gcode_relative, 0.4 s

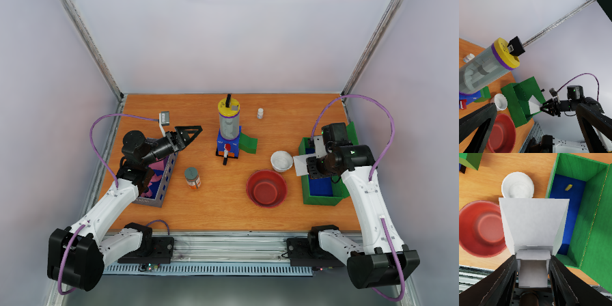R 218 -283 218, 35 4 -94, 16 -99 1, 33. L 292 107 329, 52 -86 3, -46 -25 86, 91. Camera -160 -12 966, 51 2 -86, 1 -100 -1

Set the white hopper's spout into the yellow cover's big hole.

T1 G91 G1 X13.3 Y99.5 Z39.5 A6.1 B-23.1 C16.1 S26.2
T2 G91 G1 X-40.7 Y-29.9 Z-5.1 A-15.7 B21.8 C3.5 S92.4
